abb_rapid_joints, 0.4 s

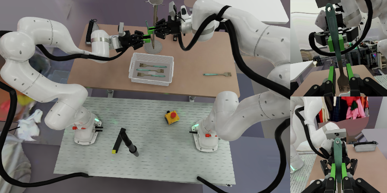R joints 83 -24 -48 -132 75 137 -108, 427 4 337, 2 97 -26, 100 -2 0, 13. L joints -113 -36 89 -138 -94 122 152, 428 13 277, -2 -97 22, -100 1 -1, 28. Camera -258 -5 980, 40 2 -91, 6 -100 0
T_ROB_R: MoveAbsJ [82.9,-24.2,-48.5,-132.3,74.7,137.4,-107.7], vmax, fine, tool0;
T_ROB_R: g_MoveTo 12.7;
T_ROB_L: MoveAbsJ [-113.5,-36.3,89.3,-137.9,-94.0,121.8,152.1], vmax, fine, tool0;
T_ROB_L: g_MoveTo 27.7;

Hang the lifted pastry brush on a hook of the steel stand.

T_ROB_R: MoveAbsJ [76.7,-29.7,-44.2,-135.8,69.2,141.0,-102.3], vmax, fine, tool0;
T_ROB_R: g_MoveTo 0.0;
T_ROB_L: MoveAbsJ [-88.9,-27.5,64.7,-141.1,-77.6,133.6,129.9], vmax, fine, tool0;
T_ROB_L: g_MoveTo 27.3;
